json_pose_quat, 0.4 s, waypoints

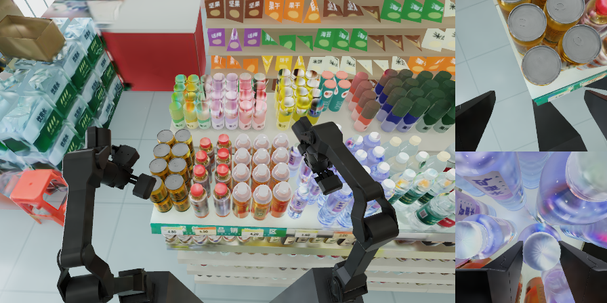R 328 -274 172, 7 -32 -94, -96 -26 2, 30. L 276 311 251, 32 -17 -93, -41 -91 2, 86. Camera -99 26 943, 57 1 -82, -2 -100 -2
{"right": {"position": [0.328, -0.274, 0.172], "rotation": [0.111, 0.785, -0.597, 0.126], "gripper": 0.030}, "left": {"position": [0.276, 0.311, 0.251], "rotation": [0.049, 0.961, -0.204, 0.178], "gripper": 0.086}}

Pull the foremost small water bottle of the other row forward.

{"right": {"position": [0.330, -0.274, 0.183], "rotation": [0.111, 0.784, -0.598, 0.126], "gripper": 0.000}, "left": {"rotation": [0.049, 0.962, -0.203, 0.178]}}
